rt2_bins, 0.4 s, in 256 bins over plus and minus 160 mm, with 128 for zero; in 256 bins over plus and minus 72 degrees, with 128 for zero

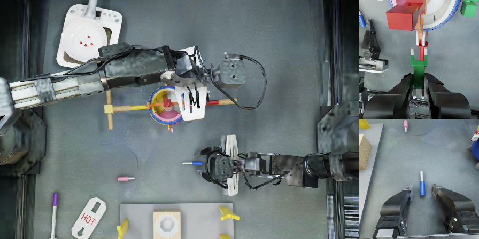R -66 -48 12, -1 82 -57, 100 2 0, 35. L 100 -47 150, -12 -38 -92, 99 7 -16, 13. Camera 0 7 849, 7 0 -100, 0 -100 0

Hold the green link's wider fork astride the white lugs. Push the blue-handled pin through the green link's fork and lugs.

0 128 128 128 128 128 128 255 128 128 128 128 128 128 253
